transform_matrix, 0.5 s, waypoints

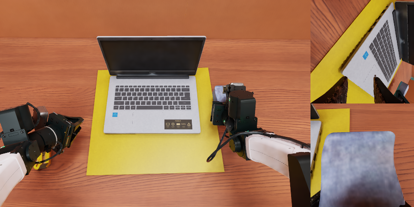R 414 -217 61, 76 -2 -65, -3 -100 0, 53. L 325 240 101, 63 -42 -66, 55 -35 76, 30. Camera 52 1 753, 47 1 -88, 1 -100 -1
right matrix: 0.653 -0.026 0.757 0.414 -0.020 -1.000 -0.016 -0.217 0.757 -0.005 -0.653 0.061; gripper: 0.053
left matrix: 0.550 0.552 0.627 0.325 0.835 -0.354 -0.421 0.240 -0.010 0.755 -0.655 0.101; gripper: 0.030

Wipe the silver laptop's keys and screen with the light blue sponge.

right matrix: 0.660 -0.055 0.749 0.423 -0.029 -0.998 -0.047 -0.161 0.751 0.010 -0.660 0.056; gripper: 0.043
left matrix: 0.548 0.553 0.628 0.325 0.836 -0.354 -0.419 0.240 -0.009 0.755 -0.656 0.101
